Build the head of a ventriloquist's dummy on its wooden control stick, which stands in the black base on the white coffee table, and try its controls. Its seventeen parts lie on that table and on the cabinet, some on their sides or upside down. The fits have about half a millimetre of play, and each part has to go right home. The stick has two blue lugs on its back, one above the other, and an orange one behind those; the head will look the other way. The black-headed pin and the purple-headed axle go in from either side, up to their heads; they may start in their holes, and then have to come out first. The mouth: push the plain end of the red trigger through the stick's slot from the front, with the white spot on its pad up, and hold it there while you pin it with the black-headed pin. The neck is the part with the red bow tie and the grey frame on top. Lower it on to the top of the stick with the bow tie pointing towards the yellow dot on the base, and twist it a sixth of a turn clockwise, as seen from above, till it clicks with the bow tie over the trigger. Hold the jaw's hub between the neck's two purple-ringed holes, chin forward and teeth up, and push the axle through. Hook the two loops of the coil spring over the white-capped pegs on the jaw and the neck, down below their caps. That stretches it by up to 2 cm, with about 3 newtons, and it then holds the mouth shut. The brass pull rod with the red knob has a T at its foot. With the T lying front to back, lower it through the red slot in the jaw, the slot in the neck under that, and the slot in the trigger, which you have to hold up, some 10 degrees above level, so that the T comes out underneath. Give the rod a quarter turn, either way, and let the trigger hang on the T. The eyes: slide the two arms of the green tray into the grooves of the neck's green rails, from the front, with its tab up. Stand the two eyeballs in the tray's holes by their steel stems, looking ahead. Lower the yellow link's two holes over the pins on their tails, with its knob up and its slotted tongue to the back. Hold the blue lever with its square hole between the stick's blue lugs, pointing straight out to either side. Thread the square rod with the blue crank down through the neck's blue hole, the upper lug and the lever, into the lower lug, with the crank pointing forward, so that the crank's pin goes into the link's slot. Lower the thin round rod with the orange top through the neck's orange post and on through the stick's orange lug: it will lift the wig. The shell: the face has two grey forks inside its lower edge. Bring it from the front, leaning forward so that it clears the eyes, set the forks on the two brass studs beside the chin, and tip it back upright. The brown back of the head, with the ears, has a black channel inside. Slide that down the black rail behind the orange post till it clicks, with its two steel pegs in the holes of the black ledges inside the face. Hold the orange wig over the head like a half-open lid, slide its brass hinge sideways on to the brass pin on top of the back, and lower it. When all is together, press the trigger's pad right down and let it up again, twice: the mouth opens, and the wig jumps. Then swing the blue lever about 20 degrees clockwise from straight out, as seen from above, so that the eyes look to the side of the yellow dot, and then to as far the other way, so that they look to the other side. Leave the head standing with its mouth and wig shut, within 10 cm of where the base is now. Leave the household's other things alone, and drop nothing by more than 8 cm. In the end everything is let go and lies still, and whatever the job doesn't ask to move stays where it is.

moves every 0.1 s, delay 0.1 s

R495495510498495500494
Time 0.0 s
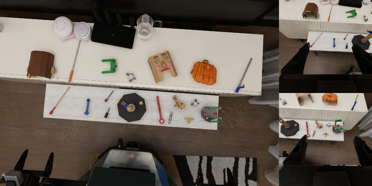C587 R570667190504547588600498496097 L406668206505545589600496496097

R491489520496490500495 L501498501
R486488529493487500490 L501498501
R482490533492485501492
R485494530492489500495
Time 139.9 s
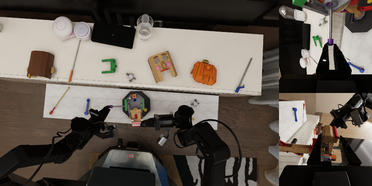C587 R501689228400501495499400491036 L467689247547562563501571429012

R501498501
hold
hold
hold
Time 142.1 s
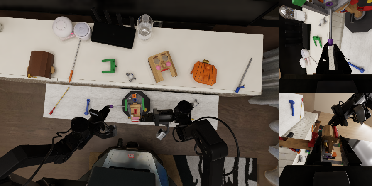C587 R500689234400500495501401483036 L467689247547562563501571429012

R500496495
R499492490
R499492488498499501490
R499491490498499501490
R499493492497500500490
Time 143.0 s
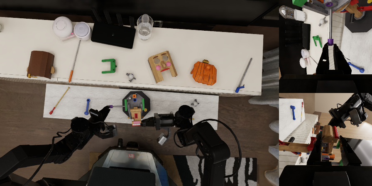C587 R501688229400500495501401488036 L467689247547562563501571429012

R498497499
R498497499
R498497499
R499498499
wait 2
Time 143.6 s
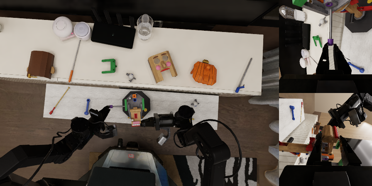C587 R501687229400500495501401487036 L467689247547562563501571429012

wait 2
R500502501499501500490
R501505501
R502508501499502500490
R502509503500501499490
R500508505503500500490
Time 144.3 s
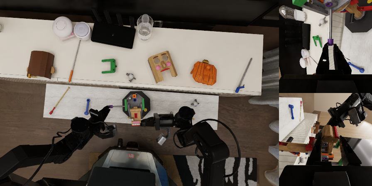C587 R501687229400499497501401487036 L467689247547562563501571429012

R500505505
R500505507
R501505507502500500490
R501504506
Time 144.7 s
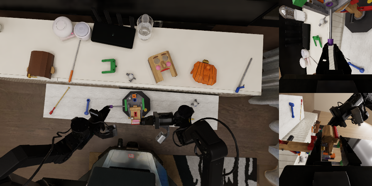C587 R500689232400499497501401484036 L467689247547562563501571429012

R501505506
R501505508
R501504506
R501503503
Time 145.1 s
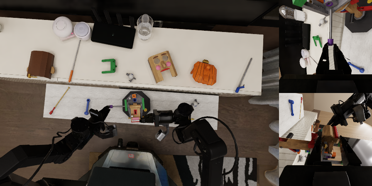C587 R500689234400499497501401483036 L467689247547562563501571429012

R502503501
R502503501
R501502501
R501502501
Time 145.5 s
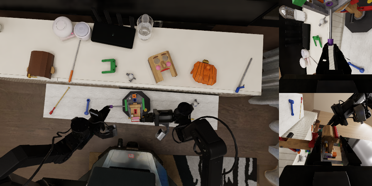C587 R500690234400499497502401483036 L467689247547562563501571429012

hold
hold
R502501501500499500490
R504501502500497500490
R503501502
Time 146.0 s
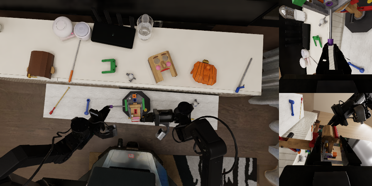C587 R501690234400499495502402483036 L467689247547562563501571429012

R502500502
hold
hold
R501499501
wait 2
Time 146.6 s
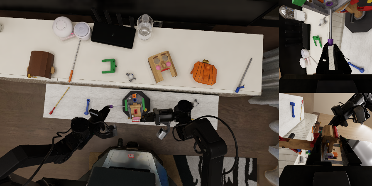C587 R501691234400499493503401483036 L467689247547562563501571429012

R498500501
R496500500500500500490
R496500500
R496500500
R496500499
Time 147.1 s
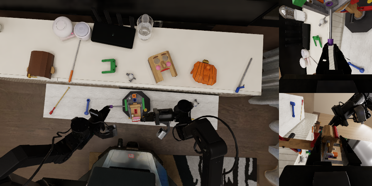C587 R501691234400499493502401484036 L467689247547562563501571429012

R497500499
R497499499
R497499499
R497499499
R498499498
R498499499
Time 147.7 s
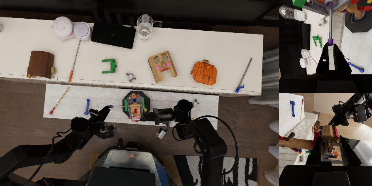C587 R501691234400499494502401484036 L467689247547562563501571429012

hold
L501500498499496500490
L503500495499492499490
L504499495500495498490
L503500497
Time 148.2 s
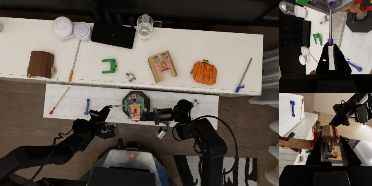C587 R500691235400499494502401483036 L468688247543562566506571430012

hold
hold
hold
L500502500
hold
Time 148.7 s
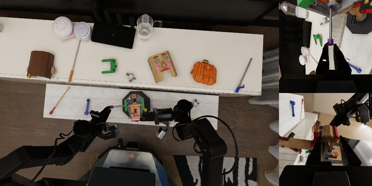C587 R500691234400499494502401483036 L468688246543561566507571430012

hold
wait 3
L503500501
L506499501
L506499501
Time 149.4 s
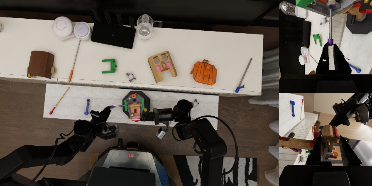C587 R500691234400499494502401483036 L469688246543561566507571430012

L508499501
L509499501
L509499500
L500500500500500500490
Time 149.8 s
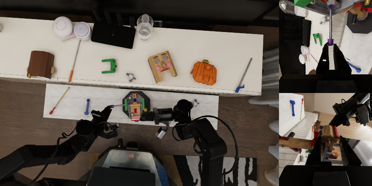C587 R500691235400499494502401483036 L469689247540562567507571430012

L500500500
hold
L502499500
L499499500
L495499501500500500490
L496499501
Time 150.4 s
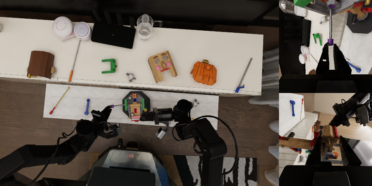C587 R500691235400499494502401483036 L469689247540562567507571430012

L497499501
hold
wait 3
L499500499501502500490
L500500499501504499490
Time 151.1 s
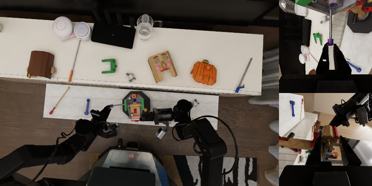C587 R500691235400499494502401483036 L468688247541562567507571430012

L499500499500505498490
L499499499500505498490
L498499500501503499490
hold
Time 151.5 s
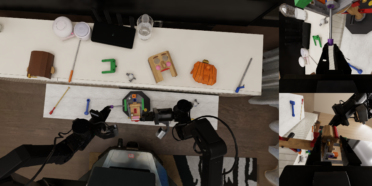C587 R500691235400499494502401483036 L468689247546561564505571429012

hold
hold
hold
L503500500
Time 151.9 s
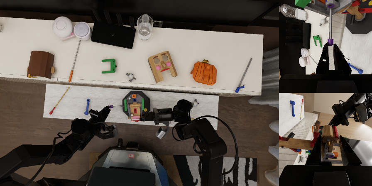C587 R500691235400499494502401483036 L468688247547561564505571430012

L506500500
L509500500500501499490
L507500499
L507501499
L508500500
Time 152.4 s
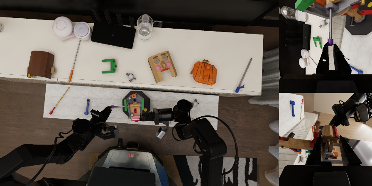C587 R500691235400499494502401483036 L469688246548560564505571430012

L509500499
L509500499
L509500499
L509500499
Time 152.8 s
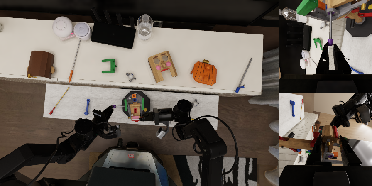C587 R500691235400499494502401483036 L471688247547560565505572430012

L509500500
L510500500
L509500499
L509500499
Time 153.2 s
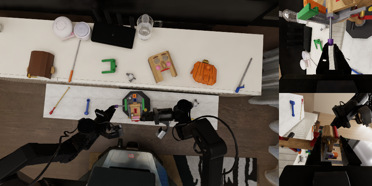C587 R500690235400499494502401483036 L474688247547560565504572430012

L510500499
L509500499
L509500499
L511500500
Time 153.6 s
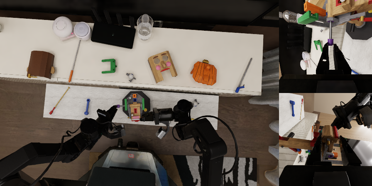C587 R500690235400499494502401483036 L476688247547560565504572430012

L500500500500500500490
L500500500
hold
hold
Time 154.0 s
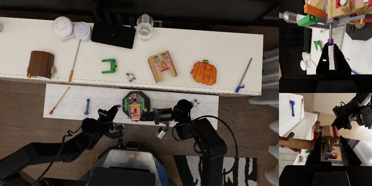C587 R500690235400499494502401483036 L476688247547560565504572430012

hold
R500498500
R500497500501500501490
R499497500501500501514
R499499500501500500509
R500499500501499500507
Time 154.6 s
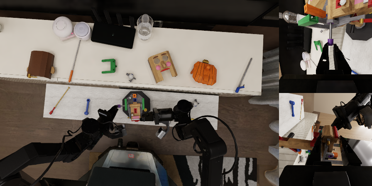C587 R500690234400499494502401483044 L476688247547560565504572430012

hold
R501499501
R501499502
R509499502
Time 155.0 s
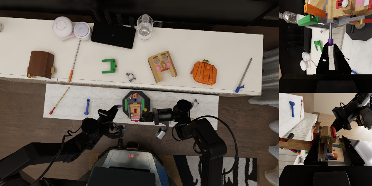C587 R500690234400499493502401483044 L476688247547560565504572430012

R515500502501501500500
R514501503
R513502502
R512501500
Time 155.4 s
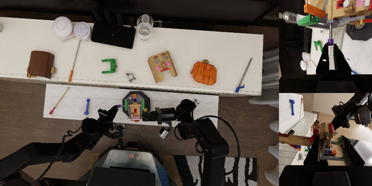C587 R504690235400498494503402482044 L476688247547560565504572430012

R512501501
R510501501
R509501501
R509501500
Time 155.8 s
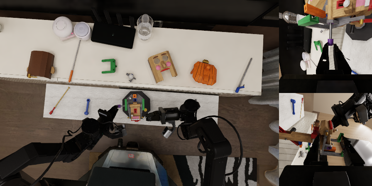C587 R507690235400498494503402482044 L476688247547560565504572430012

R509502500
R508502500
R505502500
R502501499
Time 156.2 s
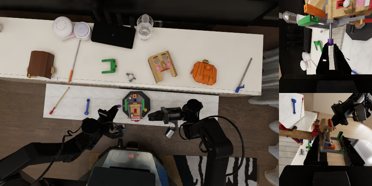C587 R510690236400498494503402482044 L476688247547560565504572430012

hold
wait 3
L499499502500503499490
L498499504500506498490
L501499503501504499490
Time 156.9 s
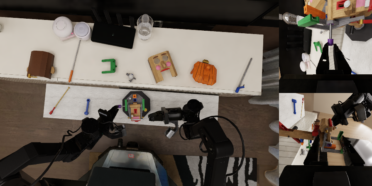C587 R510690235400499494503402482044 L477688248551560562503571430012

L504500501
L506500499
L508499499
L509499499
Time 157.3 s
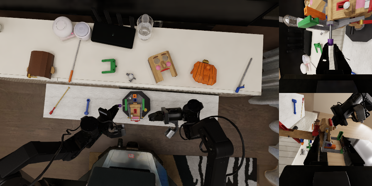C587 R510690235400499494502402482044 L477688248551559562502572430012

L510499500
L510499500
L510499500
L509499500
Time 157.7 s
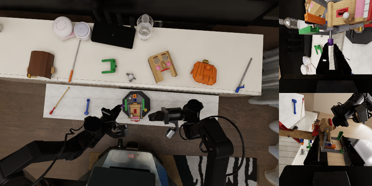C587 R510690235400499494502402482044 L481688248551559562502572431012

L509499500
L509499500
L509499500
L510499500
